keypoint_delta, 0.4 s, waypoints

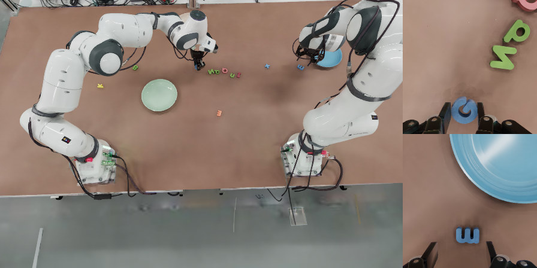R 587 1066 785, -1 100 1, 84 1 -54, 59. L -21 1085 767, 0 100 -1, 47 0 -88, 32. Camera 1122, 0 95 31, 100 0 0

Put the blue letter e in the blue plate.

R507521503495500501502500496 L503514502486499529516499473
